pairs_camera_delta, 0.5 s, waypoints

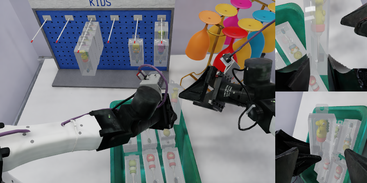R 162 18 663, -71 -19 68, 63 26 74, 81. L 99 71 678, 60 -24 76, 78 -1 -62, 29. Camera 751, -4 -65 -76

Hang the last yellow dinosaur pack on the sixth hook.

R: position x=-2 y=+14 z=+6 rotation rx=-2.5 ry=-1.2 rz=+0.0 grip=+1 | L: position x=+0 y=+2 z=+2 rotation rx=-0.4 ry=-0.2 rz=+0.3 grip=-13
